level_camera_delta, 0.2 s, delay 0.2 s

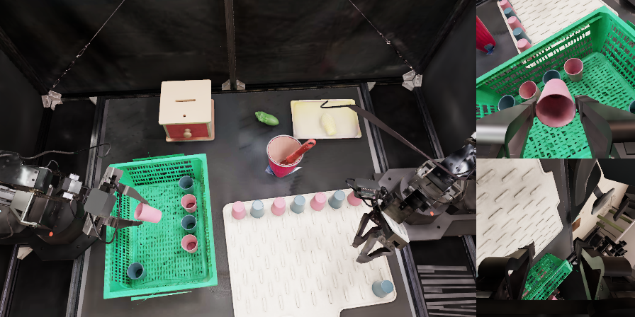R 250 810 172, -62 62 -48, -13 -69 -72, 52. L -241 803 262, 74 67 -8, -32 25 -92, 39. Camera 968, -2 90 44, 100 2 0

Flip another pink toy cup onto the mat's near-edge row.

R413466568493532546501 L594459524523503450489
